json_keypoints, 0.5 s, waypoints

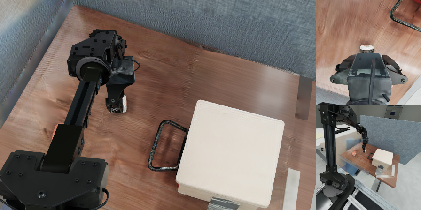R 377 119 82, 0 -2 -100, -89 -46 1, 55. Camera 91 -93 767, 39 17 -91, 40 -91 0
{"arm": {"points": [377.3, 120.9, 202.4, 410.2, 136.6, 82.1, 343.7, 101.7, 82.7]}}

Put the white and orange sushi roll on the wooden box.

{"arm": {"points": [379.9, 119.4, 147.5, 413.2, 135.6, 27.2, 345.8, 100.4, 27.9]}}
